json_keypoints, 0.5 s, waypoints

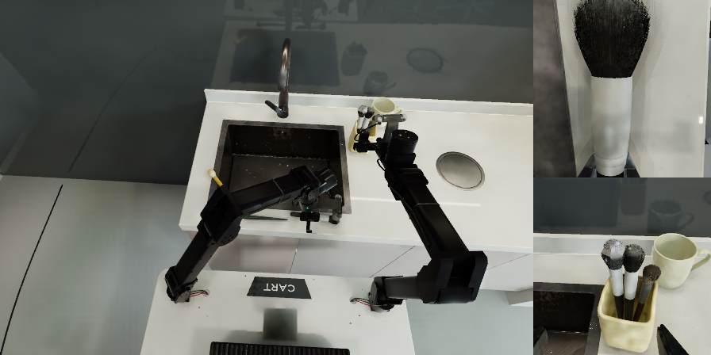R 451 -279 211, 93 4 -37, 5 -100 0, 70. L 249 -101 13, -2 -23 -97, -100 10 -1, 16. Camera -143 34 912, 51 2 -86, 4 -100 0
{"right": {"points": [339.1, -284.4, 254.6, 448.6, -234.5, 210.5, 452.9, -324.2, 210.9]}, "left": {"points": [251.1, -72.8, 129.4, 231.1, -98.9, 12.6, 267.2, -102.4, 12.8]}}

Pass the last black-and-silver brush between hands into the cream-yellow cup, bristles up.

{"right": {"points": [339.0, -284.5, 254.2, 448.3, -233.8, 209.7, 452.6, -324.9, 210.2]}, "left": {"points": [251.2, -57.1, 159.3, 236.5, -85.1, 43.1, 256.5, -86.8, 42.7]}}
